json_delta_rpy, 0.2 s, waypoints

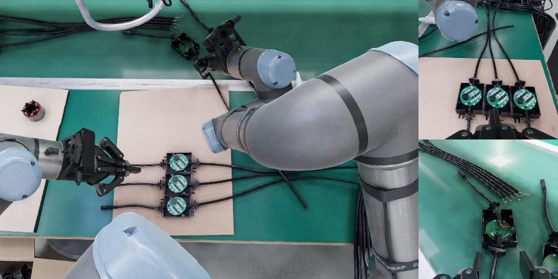R 662 46 34, 52 56 -65, 73 -68 0, 46. L 311 185 120, 7 -76 -64, -100 -9 0, 0. Camera 78 -7 973, 34 3 -94, 2 -100 -2

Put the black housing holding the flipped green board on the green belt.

{"right": {"position": {"x": 2.6, "y": 10.6, "z": -3.8}, "grip": 0.06}, "left": {"position": {"x": -0.1, "y": -0.2, "z": -0.1}}}
